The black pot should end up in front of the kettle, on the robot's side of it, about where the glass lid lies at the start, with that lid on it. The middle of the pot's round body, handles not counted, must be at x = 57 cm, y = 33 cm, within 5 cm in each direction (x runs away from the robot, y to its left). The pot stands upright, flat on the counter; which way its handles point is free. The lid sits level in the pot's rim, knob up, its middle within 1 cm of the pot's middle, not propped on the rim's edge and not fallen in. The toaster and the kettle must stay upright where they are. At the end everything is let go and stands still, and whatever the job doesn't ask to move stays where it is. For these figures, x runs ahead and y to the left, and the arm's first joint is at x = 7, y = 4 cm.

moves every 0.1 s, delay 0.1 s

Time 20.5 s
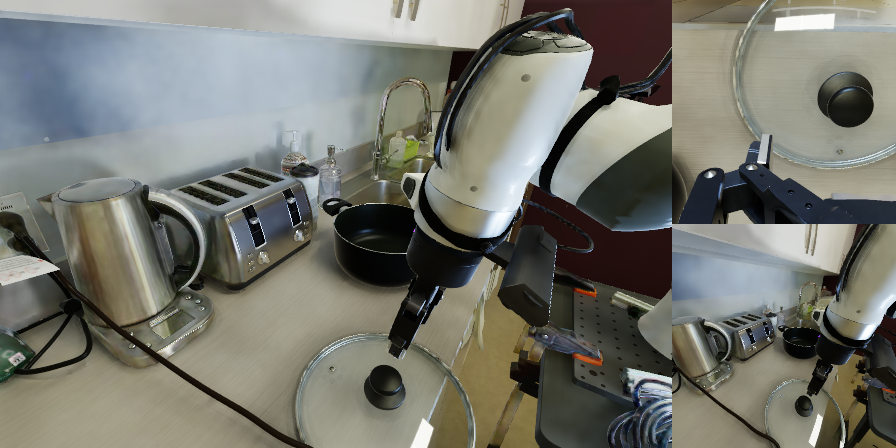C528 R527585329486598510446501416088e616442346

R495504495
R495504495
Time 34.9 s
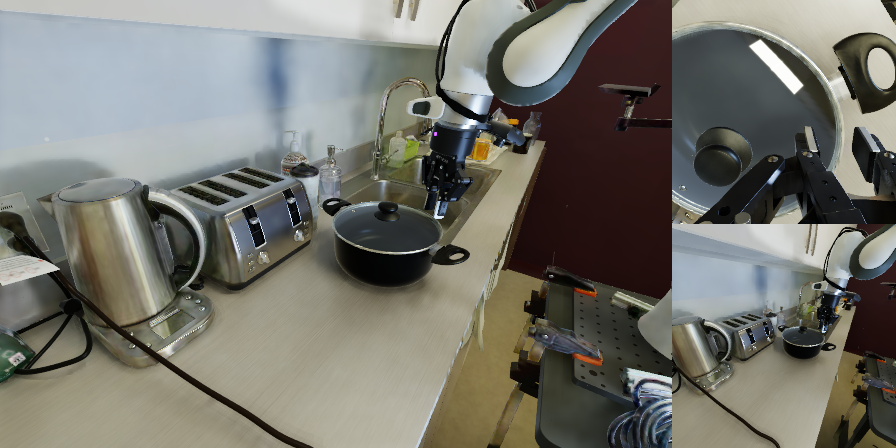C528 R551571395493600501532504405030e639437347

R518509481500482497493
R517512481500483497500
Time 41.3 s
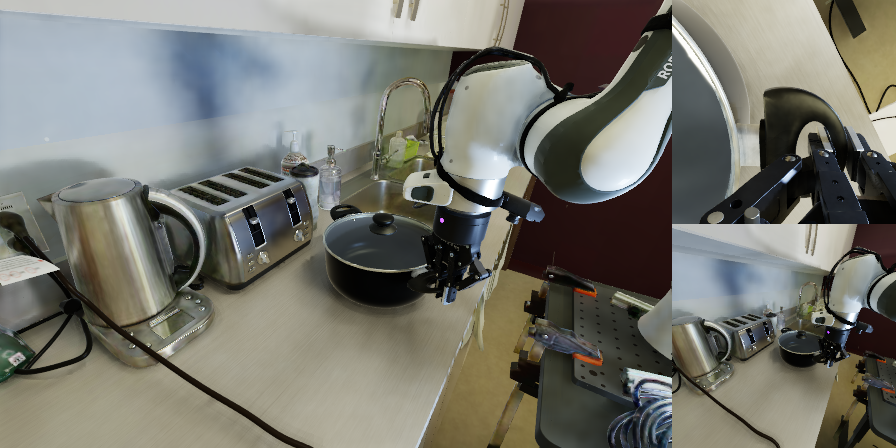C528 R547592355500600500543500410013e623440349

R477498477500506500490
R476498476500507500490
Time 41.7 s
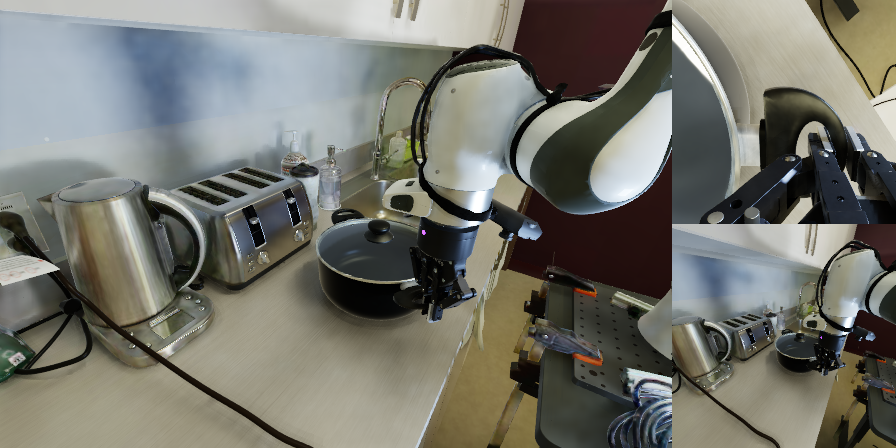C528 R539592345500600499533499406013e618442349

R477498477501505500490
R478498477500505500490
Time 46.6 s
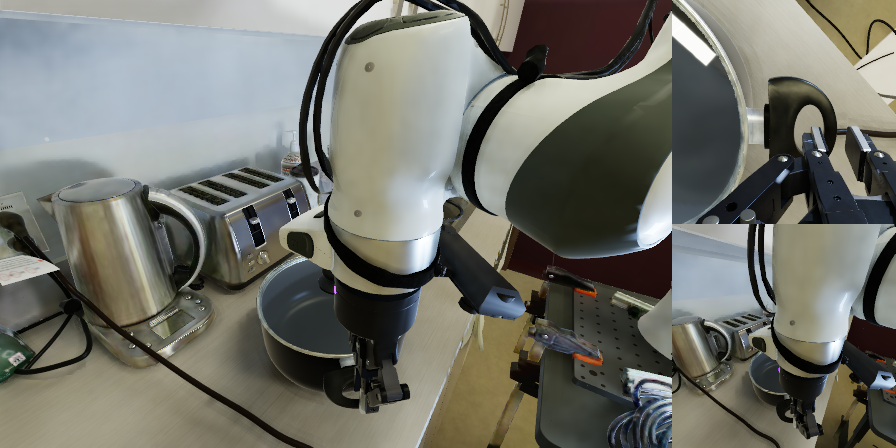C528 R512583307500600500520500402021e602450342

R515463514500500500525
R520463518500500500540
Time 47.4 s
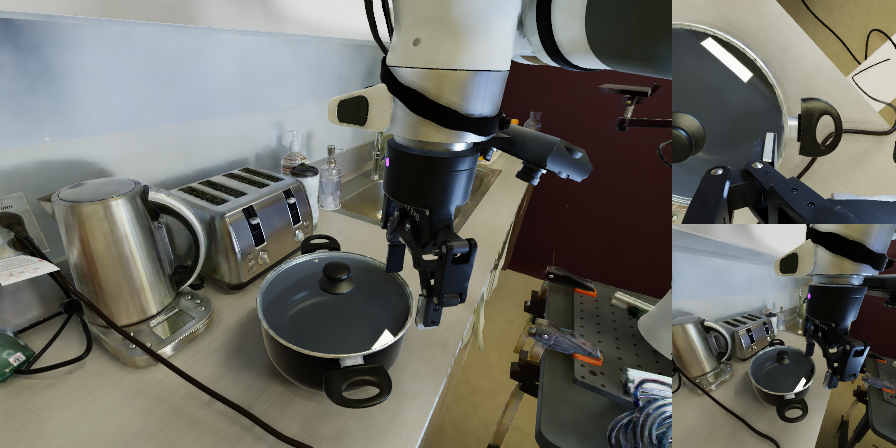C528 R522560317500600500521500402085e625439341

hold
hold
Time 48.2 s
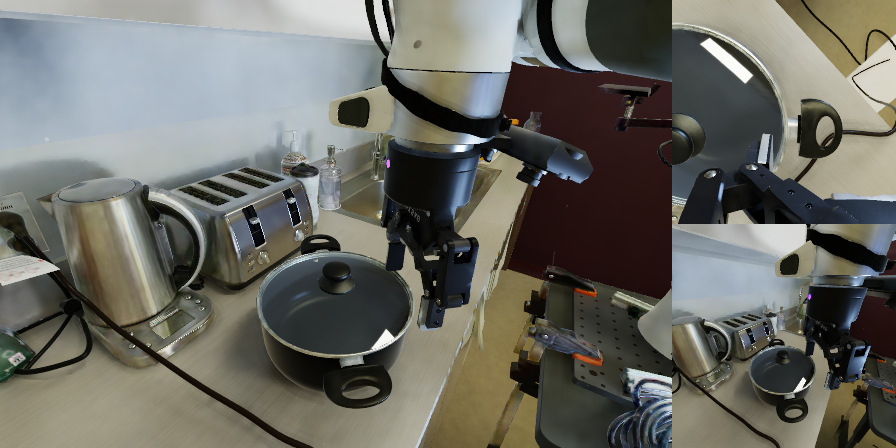C528 R522560317500600500521500402088e625439341

hold
hold
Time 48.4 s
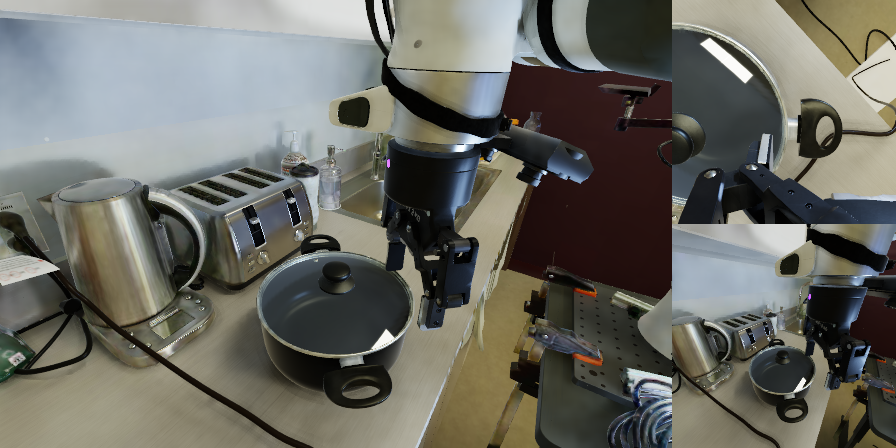C528 R522560317500600500521500402088e625439341

hold
hold
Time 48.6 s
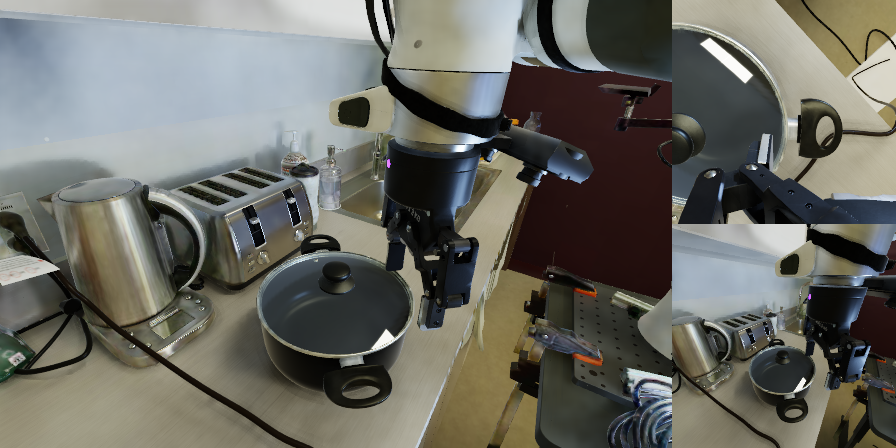C528 R522560317500600500521500402088e625439341

hold
hold
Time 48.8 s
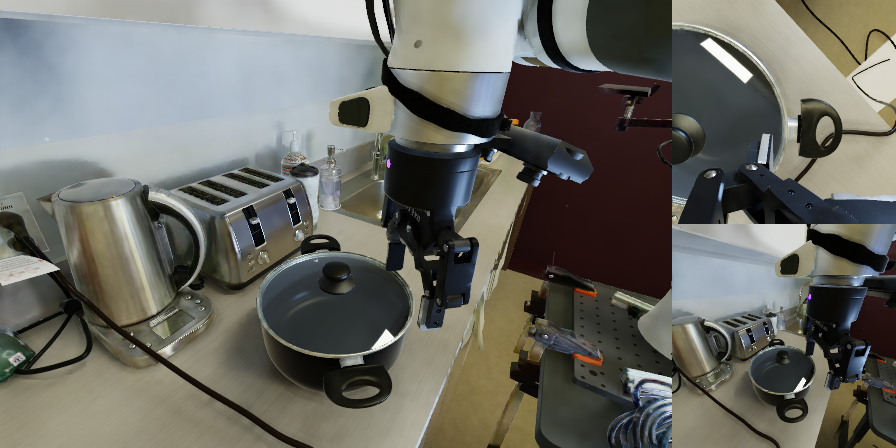C528 R522560317500600500521500402088e625439341

hold
hold
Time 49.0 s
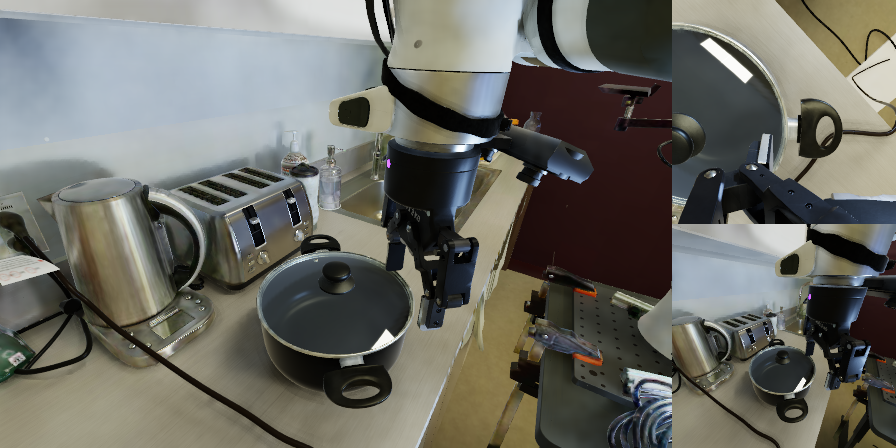C528 R522560317500600500521500402088e625439341

done
